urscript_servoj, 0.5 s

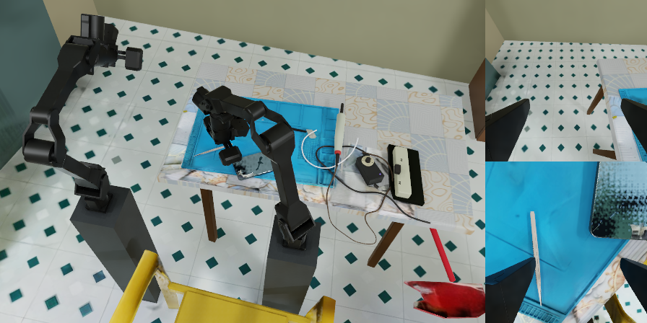R joints 48 111 81 -61 0 105, 231 -35 45, -1 -2 -100, -83 -55 3, 86. L joints 0 70 73 -43 0 1, 354 298 282, 77 0 -64, -1 -100 -1, 86. Camera -535 -261 1148, 56 12 -82, 20 -98 0
servoj([0.8457, 1.9441, 1.4094, -1.0635, 0.0020, 1.8357]) # right
rq_move(0) # right
servoj([-0.0031, 1.2242, 1.2826, -0.7592, 0.0018, 0.0106]) # left
rq_move(0) # left

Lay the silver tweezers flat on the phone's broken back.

servoj([0.8516, 2.0011, 1.4792, -1.0767, 0.0019, 1.8418]) # right
rq_move(174) # right
